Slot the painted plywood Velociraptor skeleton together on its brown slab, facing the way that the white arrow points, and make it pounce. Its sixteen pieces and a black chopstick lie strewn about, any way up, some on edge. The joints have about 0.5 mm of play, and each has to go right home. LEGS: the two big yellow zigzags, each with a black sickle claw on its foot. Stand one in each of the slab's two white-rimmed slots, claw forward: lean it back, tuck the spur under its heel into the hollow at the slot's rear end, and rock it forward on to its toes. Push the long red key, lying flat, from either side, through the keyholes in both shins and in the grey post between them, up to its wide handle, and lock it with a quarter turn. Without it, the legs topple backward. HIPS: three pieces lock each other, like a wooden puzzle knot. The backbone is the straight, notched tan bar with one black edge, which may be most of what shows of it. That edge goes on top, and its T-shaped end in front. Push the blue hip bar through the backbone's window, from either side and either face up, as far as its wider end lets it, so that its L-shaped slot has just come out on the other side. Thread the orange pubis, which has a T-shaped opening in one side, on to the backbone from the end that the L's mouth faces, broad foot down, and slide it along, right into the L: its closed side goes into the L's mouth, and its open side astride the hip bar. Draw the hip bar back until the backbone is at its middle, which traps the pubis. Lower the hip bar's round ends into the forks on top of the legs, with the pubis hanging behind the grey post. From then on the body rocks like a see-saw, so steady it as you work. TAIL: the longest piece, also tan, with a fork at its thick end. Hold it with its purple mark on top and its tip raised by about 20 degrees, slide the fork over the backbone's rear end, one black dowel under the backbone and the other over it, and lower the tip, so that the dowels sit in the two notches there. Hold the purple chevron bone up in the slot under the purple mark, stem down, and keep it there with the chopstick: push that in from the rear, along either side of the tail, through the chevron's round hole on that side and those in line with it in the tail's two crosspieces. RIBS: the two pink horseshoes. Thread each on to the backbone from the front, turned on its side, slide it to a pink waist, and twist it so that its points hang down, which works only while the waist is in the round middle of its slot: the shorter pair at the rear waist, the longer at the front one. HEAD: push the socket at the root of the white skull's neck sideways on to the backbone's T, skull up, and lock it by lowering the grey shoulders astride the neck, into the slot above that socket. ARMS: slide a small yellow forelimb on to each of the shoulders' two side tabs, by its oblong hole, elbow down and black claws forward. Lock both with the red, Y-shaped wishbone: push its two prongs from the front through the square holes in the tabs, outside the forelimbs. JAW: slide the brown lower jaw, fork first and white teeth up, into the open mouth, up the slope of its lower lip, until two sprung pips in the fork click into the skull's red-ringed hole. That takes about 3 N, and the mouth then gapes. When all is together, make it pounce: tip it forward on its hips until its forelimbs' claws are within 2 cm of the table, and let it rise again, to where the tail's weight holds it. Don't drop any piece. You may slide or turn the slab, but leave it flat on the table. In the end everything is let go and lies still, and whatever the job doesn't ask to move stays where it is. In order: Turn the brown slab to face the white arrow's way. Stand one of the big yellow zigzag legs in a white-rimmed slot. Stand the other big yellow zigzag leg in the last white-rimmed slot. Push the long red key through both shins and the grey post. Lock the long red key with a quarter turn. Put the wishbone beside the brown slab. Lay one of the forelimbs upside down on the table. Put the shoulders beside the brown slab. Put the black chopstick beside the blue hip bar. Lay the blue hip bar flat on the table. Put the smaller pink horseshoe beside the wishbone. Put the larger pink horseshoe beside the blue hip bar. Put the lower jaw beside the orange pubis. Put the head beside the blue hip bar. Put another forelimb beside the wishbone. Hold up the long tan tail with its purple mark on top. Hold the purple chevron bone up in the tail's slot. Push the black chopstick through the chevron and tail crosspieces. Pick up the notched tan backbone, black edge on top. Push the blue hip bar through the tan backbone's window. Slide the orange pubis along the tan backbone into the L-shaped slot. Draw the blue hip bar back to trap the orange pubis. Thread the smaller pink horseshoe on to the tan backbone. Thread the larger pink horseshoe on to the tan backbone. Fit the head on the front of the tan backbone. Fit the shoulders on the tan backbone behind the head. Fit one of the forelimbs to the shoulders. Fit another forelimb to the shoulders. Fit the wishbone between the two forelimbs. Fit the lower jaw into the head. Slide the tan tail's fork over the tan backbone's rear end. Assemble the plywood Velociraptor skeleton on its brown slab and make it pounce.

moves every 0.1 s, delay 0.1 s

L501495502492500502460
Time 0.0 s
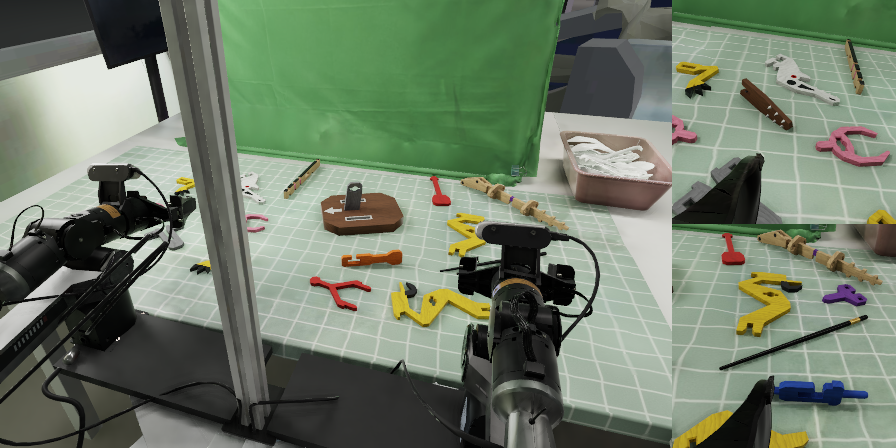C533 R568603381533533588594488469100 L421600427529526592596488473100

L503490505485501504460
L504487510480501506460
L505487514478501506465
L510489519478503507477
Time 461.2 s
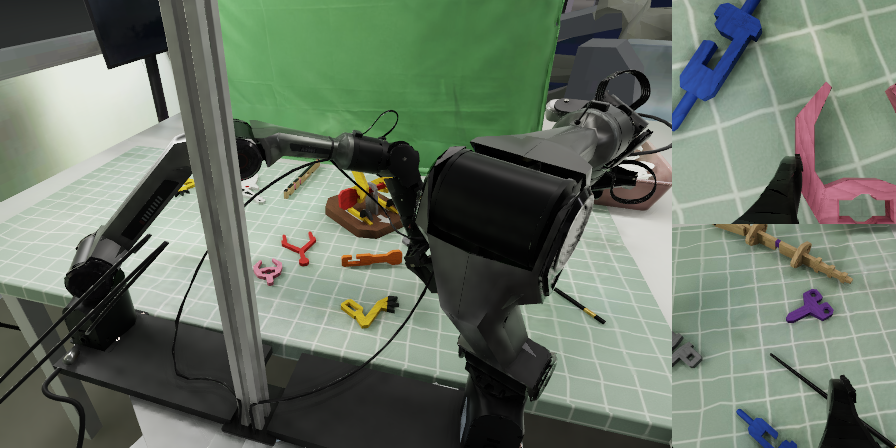C533 R589580400530566569592499461034 L548624397542586471446499416065

L503513499
L503514499
L502513499
L501512499
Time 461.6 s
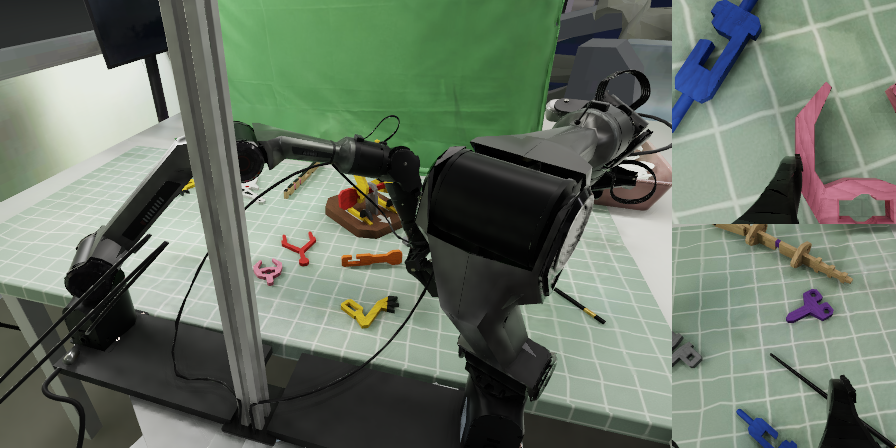C533 R589580400530566569592499461034 L549626397543586471445499416065

L501510499
L501509499
L500507499
L500504499
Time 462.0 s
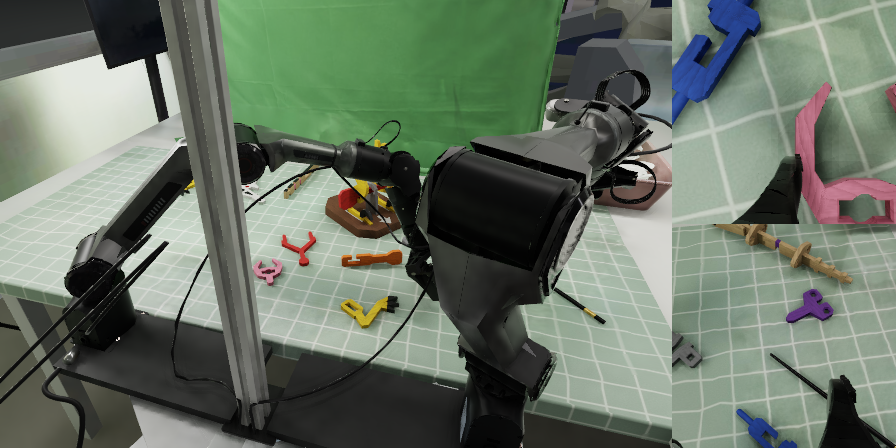C533 R589580400530566569592499461034 L549628397542586471446498416065

hold
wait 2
L501502500
L501505500
L501507500
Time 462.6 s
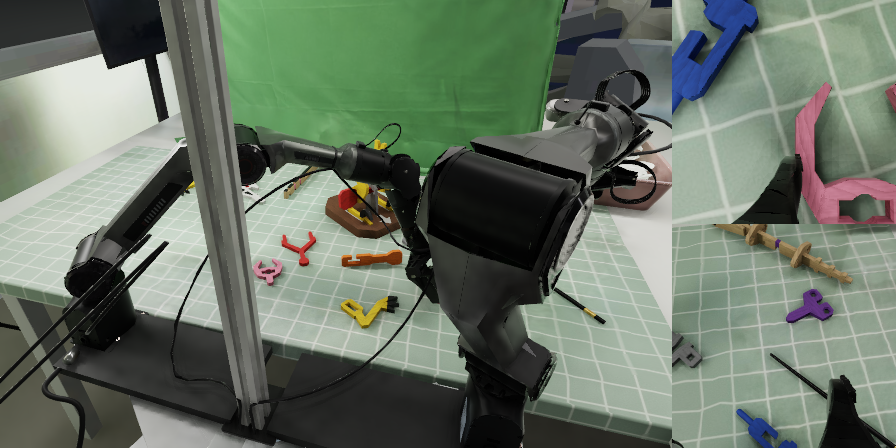C533 R589580400530566569592499461034 L549629397542586471446498416065

L501508499500501500490
L500507500
L500506501
L500505501
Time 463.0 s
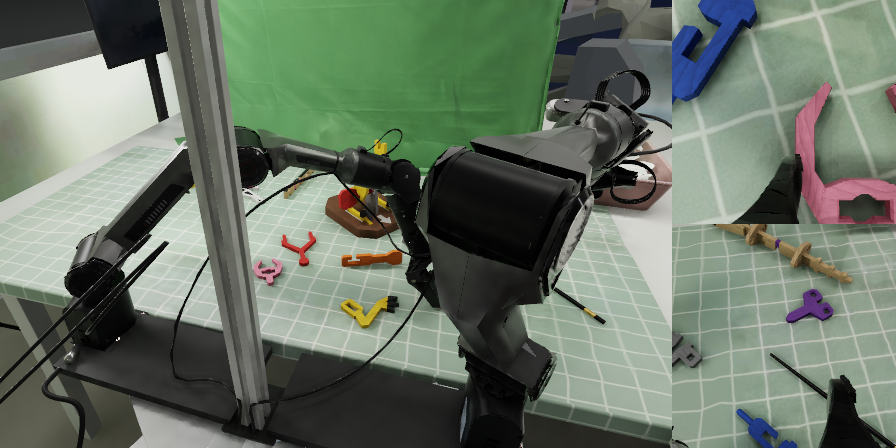C533 R589580400530566569592499461034 L549631396542586470445498416065

L500505501
L499505501
L499505501
L499505502
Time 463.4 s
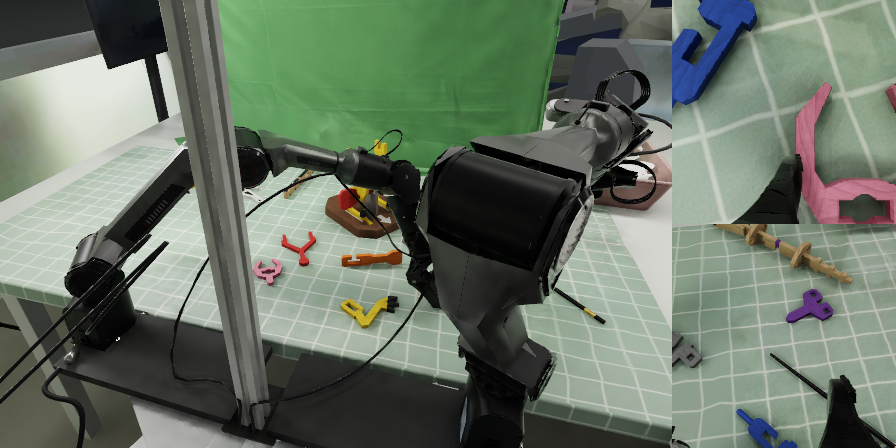C533 R589580400530566569592499461034 L550631396543585470445498417065

L499505501
L498505502
L498505501
L499505501
L500500500
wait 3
L500500500500500500514
L500500500500500500512
L500500500500500500509
L500497500
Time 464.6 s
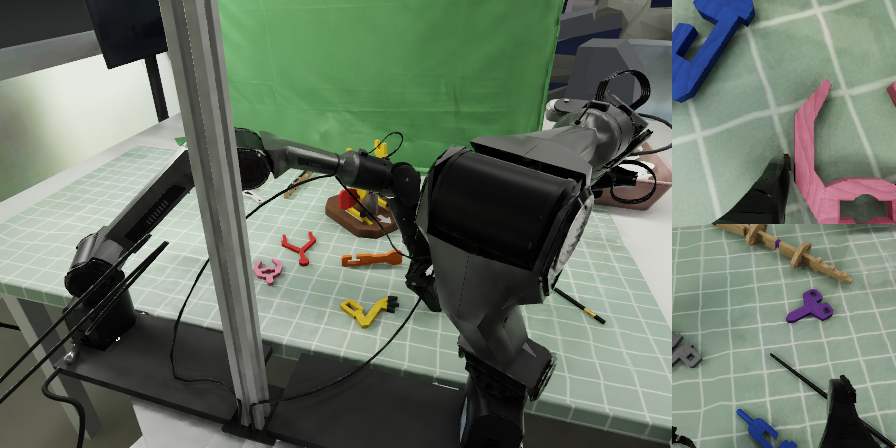C533 R589580400530566569592499461034 L550633396542586470445498416075

L501496500
L501496500
L500496500
L500496500
L500497500
L501497500
L501497500
L501497500
L501498500
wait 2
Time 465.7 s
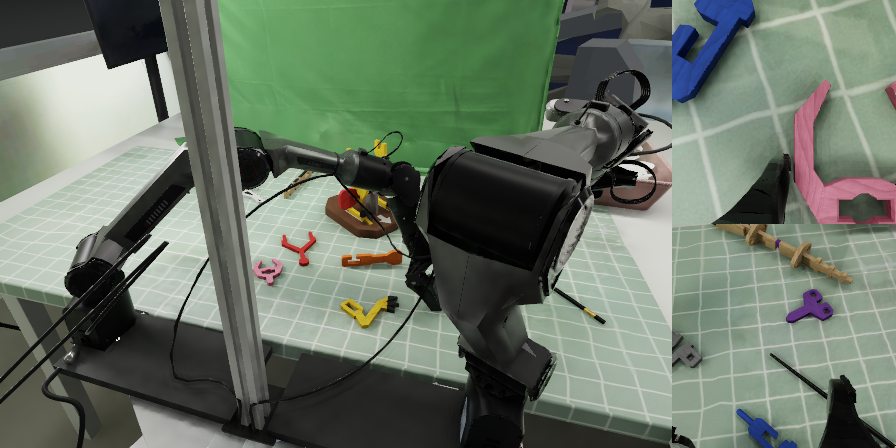C533 R589580400530566569592499461034 L550632396542586470445498416075

hold
L495488503
L490475507
L485467514500497501500
L481466519500493503500
L477471530501486505500
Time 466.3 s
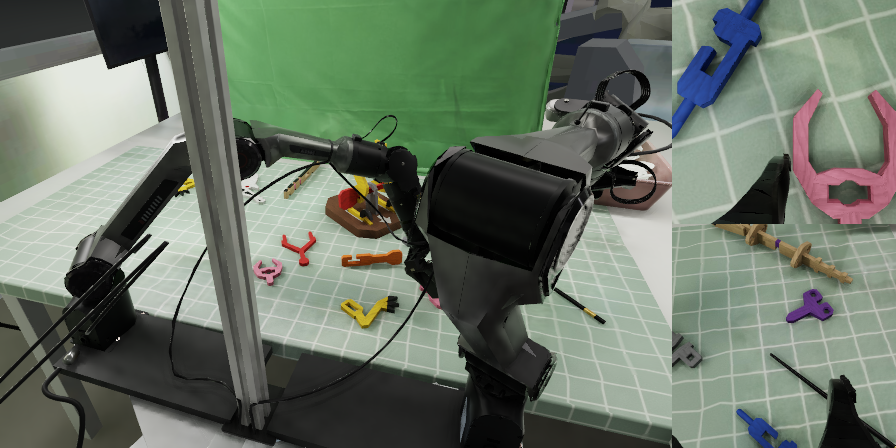C533 R589580400530566569592499461034 L548623397545585471446500416075

L474475537501480507500
L473477541501477507500
L471477541501476507500
L470477540501475506500
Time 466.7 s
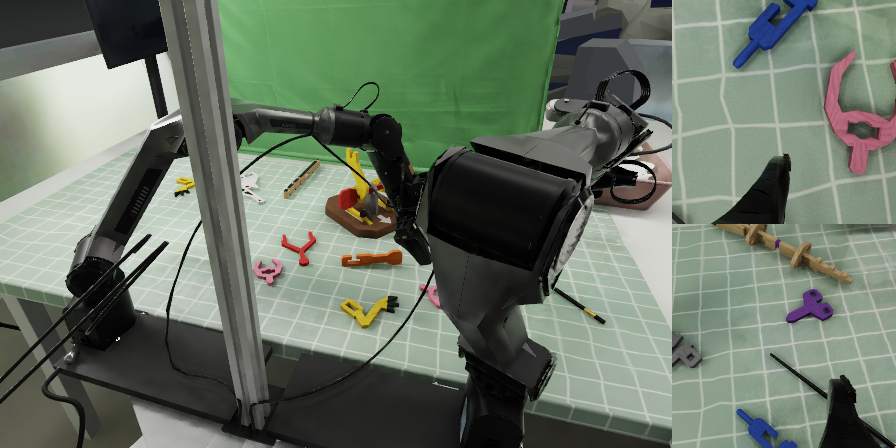C533 R589580400530566569592499461034 L542613408546587482464500407075

L470477539501475505500
L469477538501475504460
L468477538501475503460
L467477537501475502470
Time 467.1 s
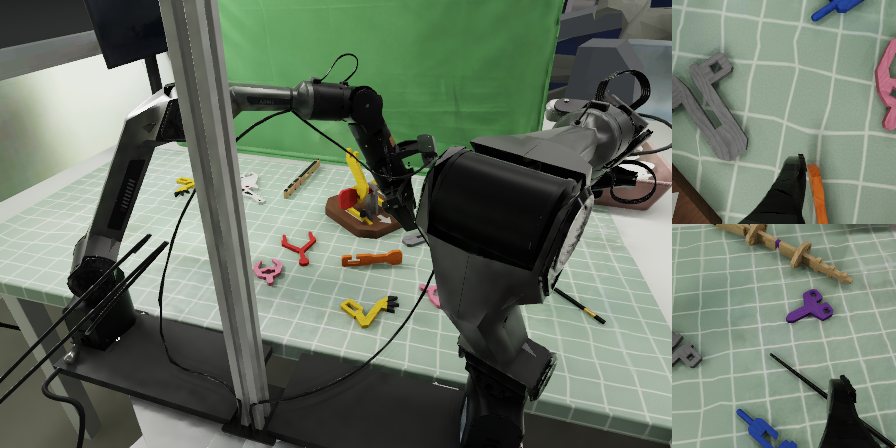C533 R589580400530566569592499461034 L534603420546589496490501400052

L466478536501475502489
L465478535501474501500
L464479534501474501500
L464482533501475500500
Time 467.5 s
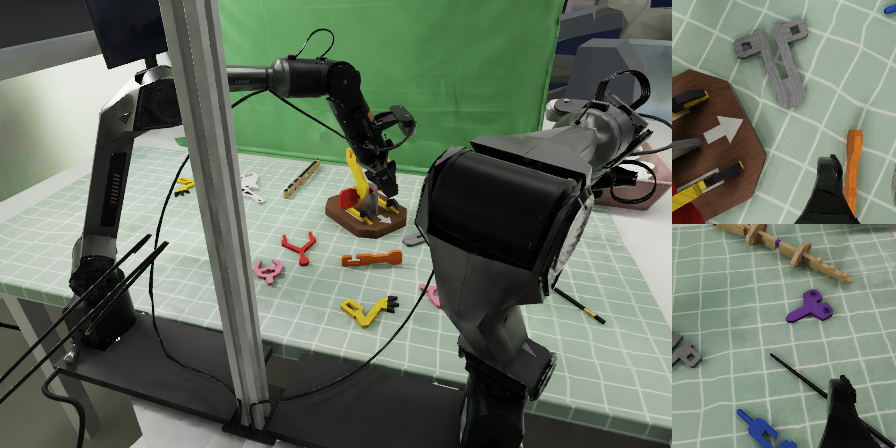C533 R589580400530566569592499461034 L525594431546588511518503402032

L464484533502475500500
L473491524501482501500
L473494524501482501500
L470495526501480500500
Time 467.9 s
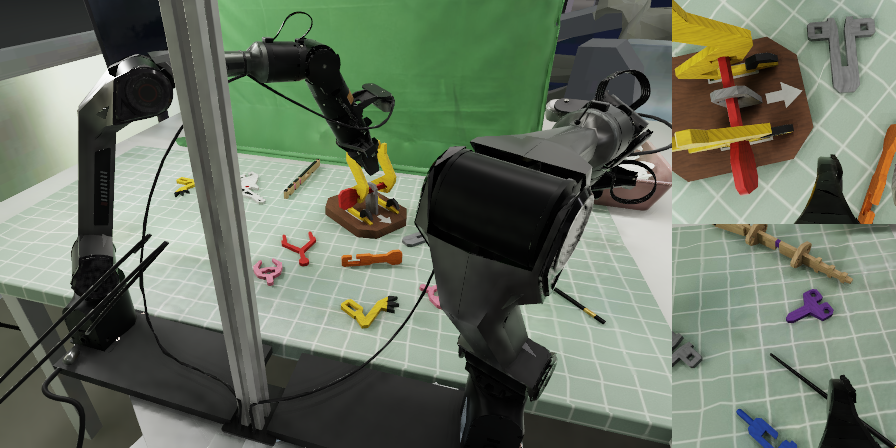C533 R589580400530566569592499461034 L516588440544587523541504409032

L465497530500476500500
L462497535501474500500
L462501535501474500500
L461504534501475500500
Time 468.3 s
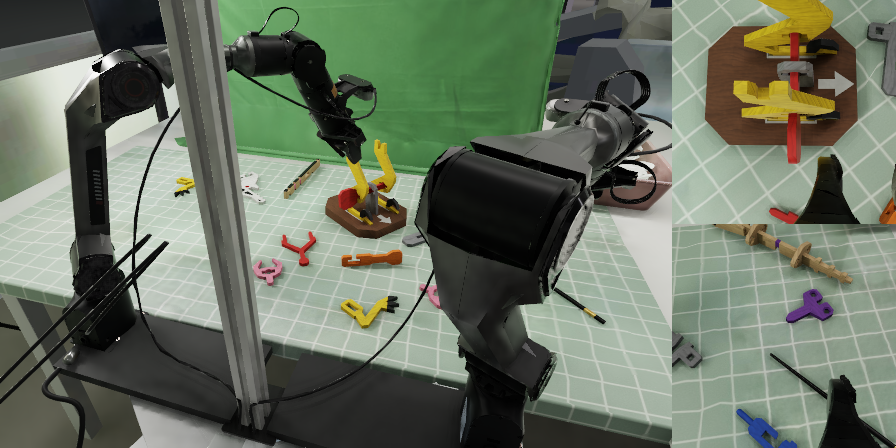C533 R589580400530566569592499461034 L506586448538586534562504421032

L461508533501475500500
L461509533502475499500
L473507525502482499500
L473508524502483499500
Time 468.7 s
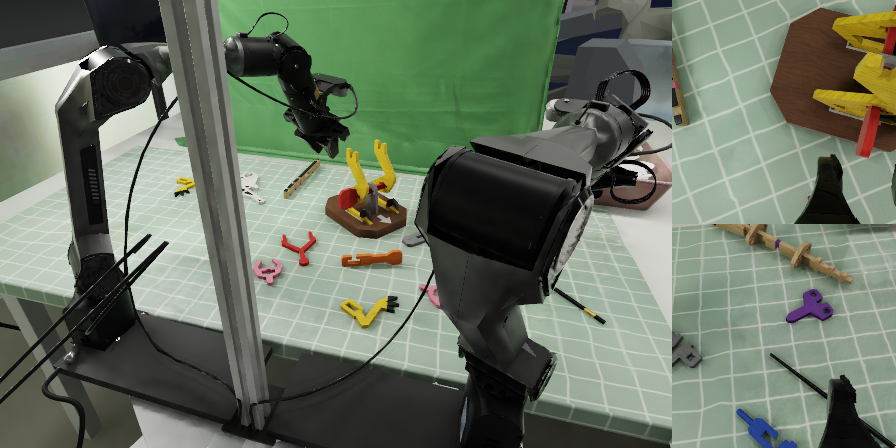C533 R589580400530566569592499461034 L495588458527586543580504441032

L470510526502482500500
L474510522501484500500
L471513523501483500500
L469516523501482500500
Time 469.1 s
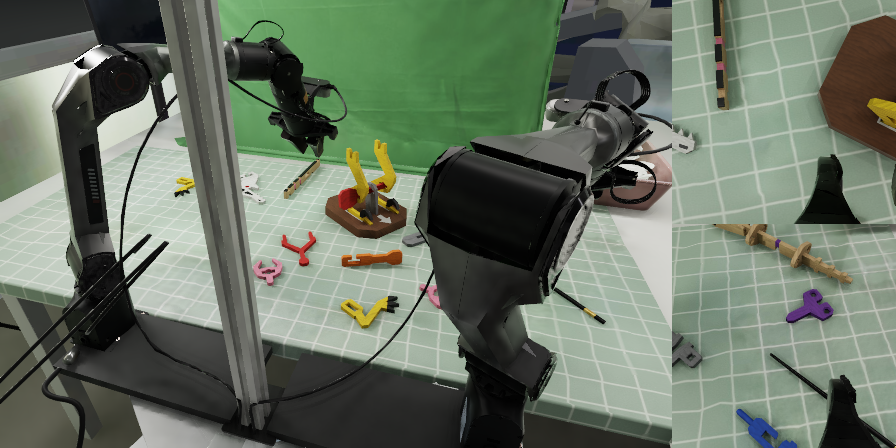C533 R589580400530566569592499461034 L487590464520585548590504456032

L472515521501484500500
L469517522502484501500
L467519522502483501500
L469520520501484501500
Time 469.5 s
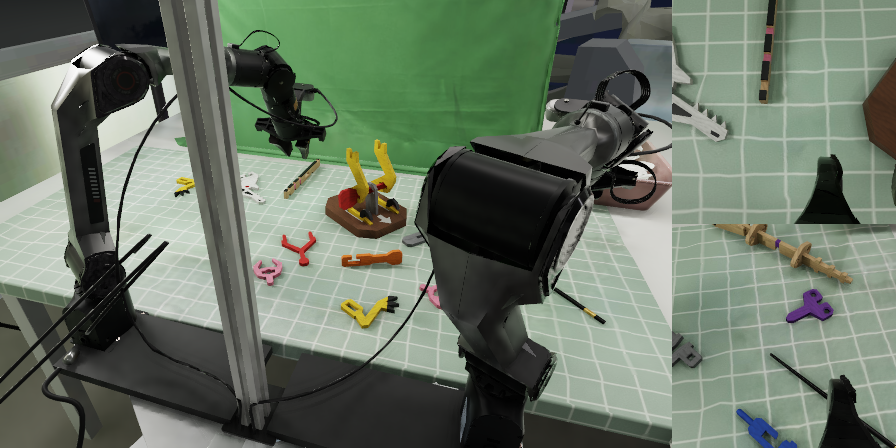C533 R589580400530566569592499461034 L478595470511585552596504473032

L467521520501483501500
L464524520501482501500
L466524518501484501500
L464525516501484501500
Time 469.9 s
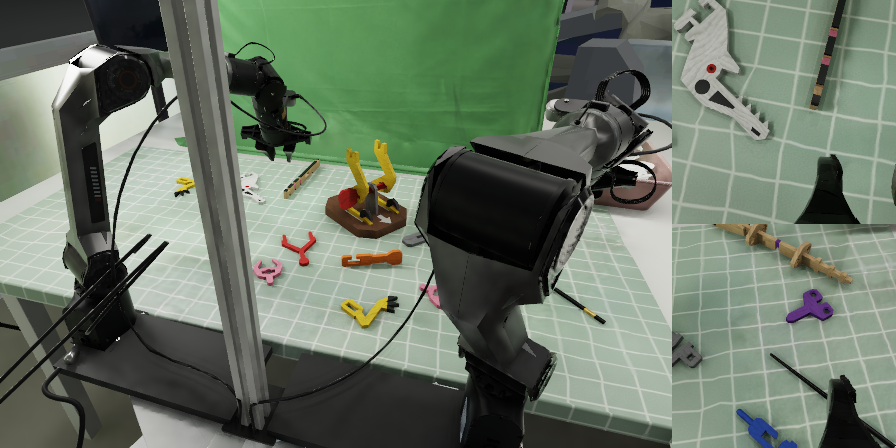C533 R589580400530566569592499461034 L468599476502584555600503491032

L463525515501483501500
L464523514501484501500
L462524513501483501500
L460525512502483501500
